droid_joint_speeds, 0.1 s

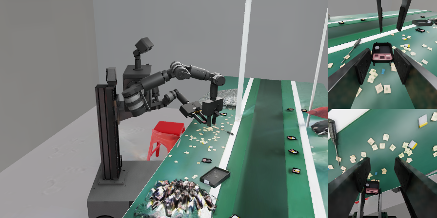R joints 23 97 99 41 -7 73 59, 542 -206 99, -1 -1 -100, -74 -68 2, 41. L joints -105 -109 161 -98 16 61 -24, 500 -118 83, 56 -71 -43, -79 -62 0, 37. Torso joints 445. Base. Head -21 47. Camera 222 -1919 824, 1 94 -34, 100 -1 0

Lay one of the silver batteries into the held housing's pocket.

[-0.09, -0.81, 0.45, 0.70, -0.87, -0.62, -0.94, 0.54, 0.00, 0.00, 0.00, 0.00, 0.00, 0.00, 0.00, 0.70, 0.000, 0.000, 0.000, 0.00, 0.00, 0.00]
